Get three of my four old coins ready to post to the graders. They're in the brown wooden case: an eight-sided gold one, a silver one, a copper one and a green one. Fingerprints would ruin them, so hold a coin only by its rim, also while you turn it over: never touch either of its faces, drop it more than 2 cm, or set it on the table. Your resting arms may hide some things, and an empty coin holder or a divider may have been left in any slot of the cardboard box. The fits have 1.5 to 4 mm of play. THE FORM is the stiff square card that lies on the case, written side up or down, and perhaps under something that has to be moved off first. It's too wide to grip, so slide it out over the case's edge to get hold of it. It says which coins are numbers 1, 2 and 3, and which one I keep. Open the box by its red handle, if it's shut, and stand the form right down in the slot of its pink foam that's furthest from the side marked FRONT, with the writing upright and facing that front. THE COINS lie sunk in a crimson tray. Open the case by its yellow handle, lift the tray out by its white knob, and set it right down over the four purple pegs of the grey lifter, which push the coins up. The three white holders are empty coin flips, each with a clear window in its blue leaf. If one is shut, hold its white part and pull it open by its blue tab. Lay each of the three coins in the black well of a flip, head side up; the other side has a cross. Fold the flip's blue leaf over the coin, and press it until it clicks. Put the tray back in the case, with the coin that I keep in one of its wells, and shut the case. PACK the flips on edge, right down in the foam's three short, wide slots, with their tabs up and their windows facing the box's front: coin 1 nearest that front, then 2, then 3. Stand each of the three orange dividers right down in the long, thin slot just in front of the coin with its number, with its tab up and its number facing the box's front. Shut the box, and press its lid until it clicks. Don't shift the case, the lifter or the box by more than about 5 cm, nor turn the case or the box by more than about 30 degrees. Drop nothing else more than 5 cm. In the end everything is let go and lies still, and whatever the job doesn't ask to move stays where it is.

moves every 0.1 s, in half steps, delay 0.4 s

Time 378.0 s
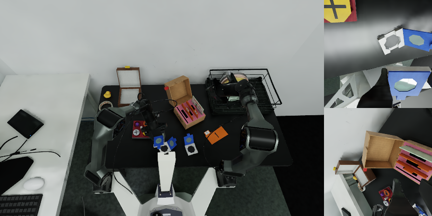C559 R564693393457573554555568452029 L497741345535583457593467512061

R526432478530478457500 L577420531478462476490
R524434476528478457500 L575420531478462476490
R522436472526478455500 L577418529478462476490
R520438472526476453500 L579418529480462474490
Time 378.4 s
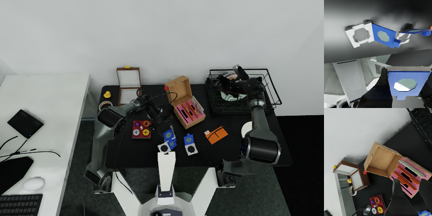C559 R570680391465570563572563470029 L510731349555573458583458536061

R517442470524478454500 L577418533482462476490
R517444470524480456500 L576420535484462475490
R514458481517486468500 L553436529488472481490
R514458479517486466500 L553434527488474481490
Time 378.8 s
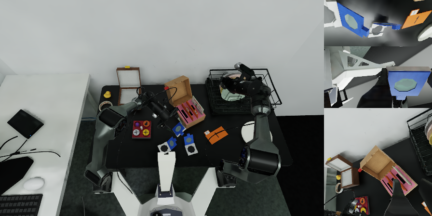C559 R573671385471567568587548489029 L522722353571560463568456559061

R514456475519484462500 L557430529488470479490
R512460481515488468500 L547436526492476483490
R514458477517488466500 L542438524492478483490
R513454471519486462500 L540436524492478483490
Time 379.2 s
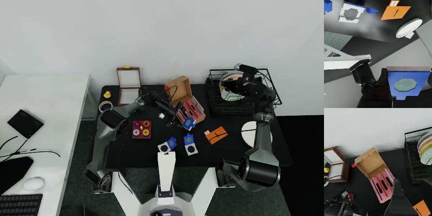C559 R574664380476566572595532502029 L533715356582550472552457574061

R513452463520482454500 L530446519495484486490
R510454461520480452500 L517456514499492490490
R506460459516480450500 L505462512503498494490
R504466459514478451500 L501466510503500494490
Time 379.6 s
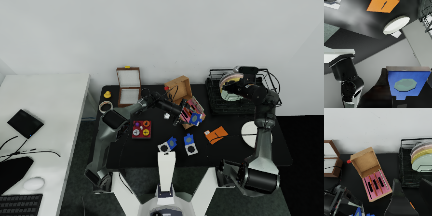C559 R575659375481564575598514512029 L540710359588542481538459583061

R496478460512476453500 L501470508504500496490
R489488463510472453500 L501470508504500496490
R479506466504468457500 L499474506
R475520470498466460500 L496480504
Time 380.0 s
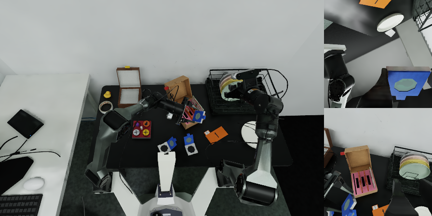C559 R575654368488562578596488524029 L543708360590540483534460585061

R467536473495462464500 L498486500
R464544475493460467500 L498490498
R460554476489458469500 L498496498
R456558478487458471500
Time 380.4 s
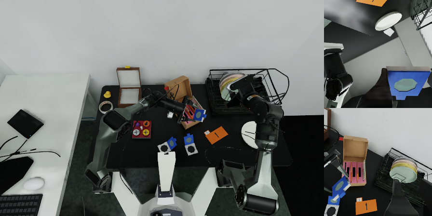C559 R572654361488562577585467540029 L543705361591539484533459585061

R456562476487460473500
R456564476488460477500
R472542484492472483500
R472542484493472485500
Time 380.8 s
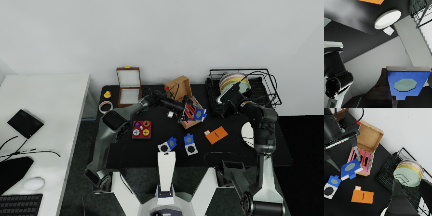C559 R564664356481570569567458561029 L543704361591539484533458585061

R470544483491472485500
R472542484493474487500
R477538490495478488500
R482534498497482490500
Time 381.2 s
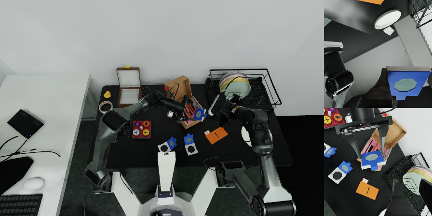C559 R558673351476577559550458576029 L543704361591539484533458584061

R484530501499486492500
R484522505501488492500
R489512509503492494500
R491510515504496496500
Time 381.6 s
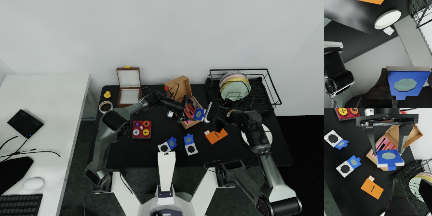C559 R553681347473582550537460584029 L543704361591539484533458584061

R494510519
R494512521
R492512521
R492514521
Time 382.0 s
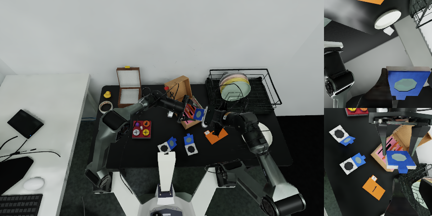C559 R552684346473583548530460587029 L543704361591539484533458585061

R494508521
R496504518
R495500514
R495498512
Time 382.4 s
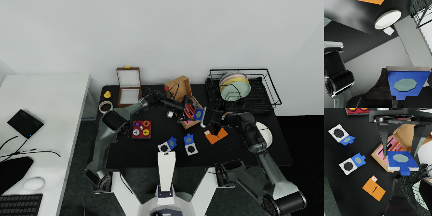C559 R551687347473584548530460587029 L543704361591539484533458585061

R497498512
R497498514
R497498510
R499496506
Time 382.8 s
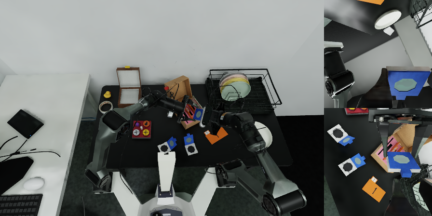C559 R551688348473584548530460587029 L543704361591539484533458585061

R498496504
hold
hold
R500496502
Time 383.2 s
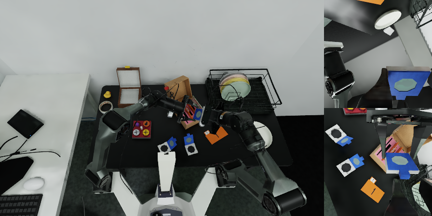C559 R550688349474583549530459586029 L543704361591539484533458585061

hold
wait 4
R501508506498498500500
R501516512496498498500
R499522514
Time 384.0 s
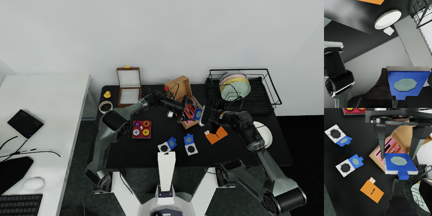C559 R550688349474583549530459586029 L543704361591539484533458585061

R495524514
R497522510
R497522506
R496520504
R494522505
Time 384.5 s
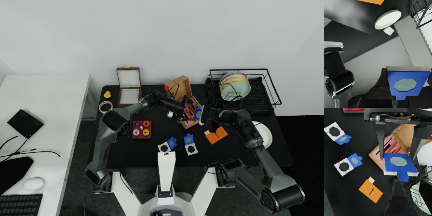C559 R550690352474584548528458587029 L543704361591539484533458585061

R494520505
R494518503
R496516500
R496514498
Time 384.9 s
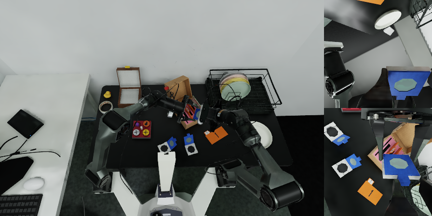C559 R550692353474584549528458586029 L543704361591539484533458585061

R498512496
R497510494496500500471
R497508494496500500471
R500506496496500500485
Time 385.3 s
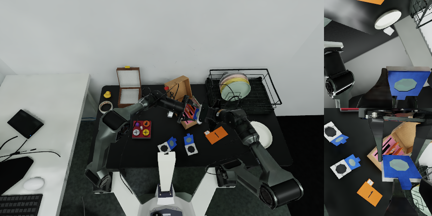C559 R549693355474583549529458586029 L543704361591539484533458585061

R500506496496500500485
R500506496496500500485
R500504496
R500504496
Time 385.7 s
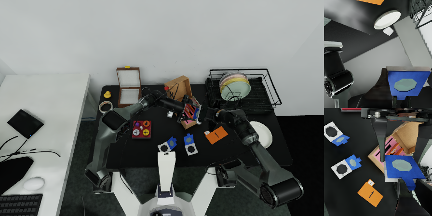C559 R549694354474584548528459587016 L543704361591539484532459585061

R500504496
R502504498
R502504498
R502502498
R500502498
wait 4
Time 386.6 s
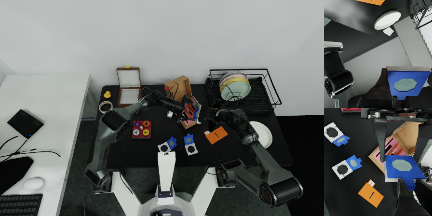C559 R549694354474584547528460587016 L543704361591539484532459585061

L500498500502500500517
L500498500502500500517
L500498500500500500512
R501494506506502501490
R501494506506502501490
R501494506506500501490
R499492506506500501490
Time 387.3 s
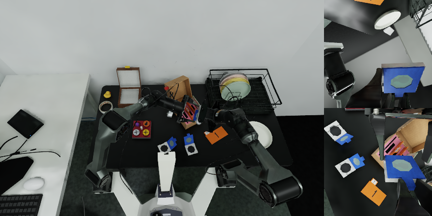C559 R549696353474586544528463588016 L543704361591539484533457584077

R500492504
R500494502
R500496500
hold
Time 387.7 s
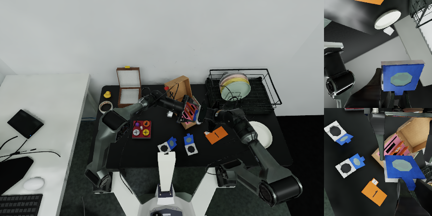C559 R549696354474586545529463588016 L543704361591539484533458584077

hold
hold
hold
R495510512497494492490 L482496506
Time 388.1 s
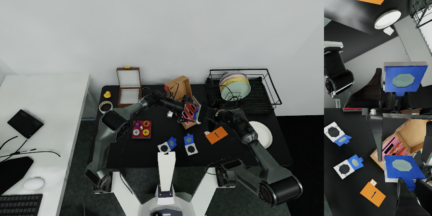C559 R549695354474585546529461587016 L543704361591539484533458585077

R490522525497486484490 L467490509
R482534544494478476490 L441484511502498504500
R477542554493474470490 L421482511505498508500
R482532544494480476490 L434488508503500508500
R484530540496482478490 L432494504503500512500
R482530542494480478490 L424498503506498518500
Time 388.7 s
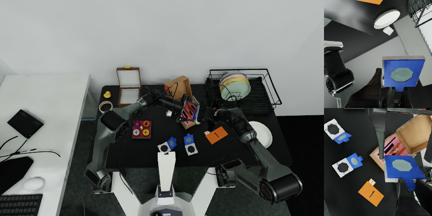C559 R548698356477587544521461590016 L539701362591539485533457584077

R482532544494480476490 L420500501506498520500
R482534544494478476490 L412504506508496521500
R482534544494478476490 L408510506508496523500
R482534544494478476490 L408514504510496523500
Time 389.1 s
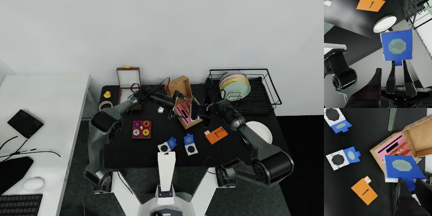C559 R545705363484591537505463593016 L528698364589545488534455582077

R482534542494478474490 L408520506510496523500
R484536542492478475490 L408524506510496523500
R486538539491480473490 L408528506508496523500
R485540537489480473490 L408532504510496523500
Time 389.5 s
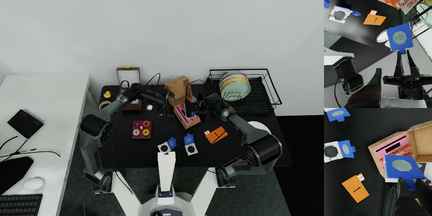C559 R542710370491594533489466594016 L514697366583555494537453580077

R485540537489480473490 L408536504510496523500
R487538537489478473490 L410538506510498521500
R489538535492480475490 L413544510512496521500
R491538531492482475490 L417546510512496521500
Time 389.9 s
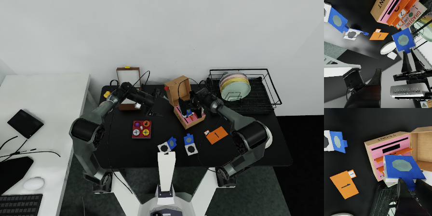C559 R538716377500596530473472592016 L499699367576565500541453578077

R492538527492484479490 L423546509512496519500
R496528518492490483490 L441536509509498515500
R501528510495494486490 L450532507507498513500
R502530504495496490490 L458528504505498512500
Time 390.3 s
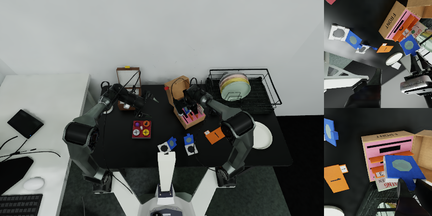C559 R535722384509596527460479589016 L485704368568573505545453576077

R502530504495498492490 L462528503505498510500
R502528502495498494490 L466526503505498508500
R500524504 L470522503505498508500
R500516504 L480518502503500506500
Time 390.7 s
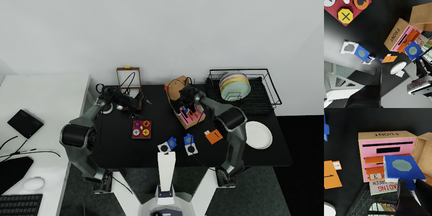C559 R534727387514596526453483587016 L477709369562578509547453575077

R502516502 L486512501
R504520500 L490510501
R504524498 L492510501
R504526496 L494510501
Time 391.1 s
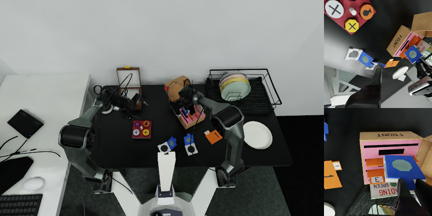C559 R534730387515596525452485587016 L473711369560579511548453574077

R506524495 L494510501
R506518495 L494510501
R506512495 L496508500
R506510495 L498506500
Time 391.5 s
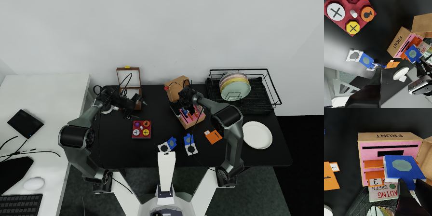C559 R534732388514596525452485586016 L473711369560580511549453573077

R506510495 L500504500
R504510496
R504508496
R504504496
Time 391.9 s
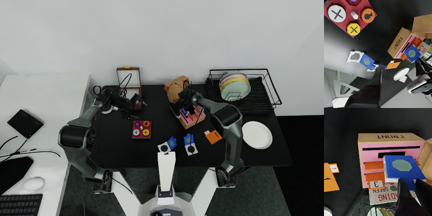C559 R534733388514596525452485586016 L472712369559580512549453573077

R502502498
hold
hold
hold
hold
